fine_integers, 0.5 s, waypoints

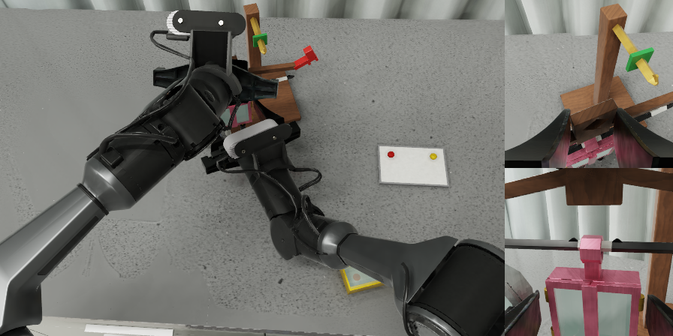R 408 72 103, 88 48 -4, 48 -88 -4, 71. L 413 78 208, 78 -6 -63, -8 -100 0, 29. Camera -1 -5 715, 46 7 -88, 6 -100 -4
40792,7183,10348,-19831,-4609,-18801,7143,41302,7844,20776,28027,-1146,13449,2932

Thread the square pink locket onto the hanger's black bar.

40820,7156,10354,-19840,-4614,-18801,7168,41212,7841,20813,27965,-1221,13510,0
